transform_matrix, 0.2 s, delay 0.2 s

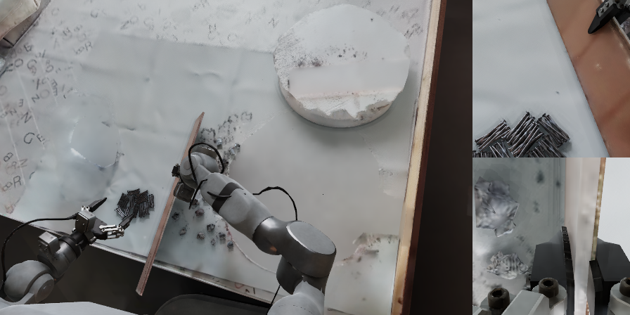R 460 217 57, 21 51 -84, 6 85 53, 10. L 301 320 189, 78 -23 -57, -28 -96 0, 100. Camera 172 -208 1119, 32 22 -92, 21 -97 -16
right matrix: -0.976 0.058 0.209 0.460 0.159 0.846 0.509 0.217 -0.147 0.530 -0.835 0.057; gripper: 0.010
left matrix: 0.551 -0.285 0.784 0.301 -0.164 -0.959 -0.233 0.320 0.818 0.000 -0.575 0.189; gripper: 0.100

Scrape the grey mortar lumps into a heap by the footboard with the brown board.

right matrix: -0.978 0.057 0.199 0.457 0.141 0.889 0.436 0.198 -0.152 0.455 -0.877 0.059; gripper: 0.000
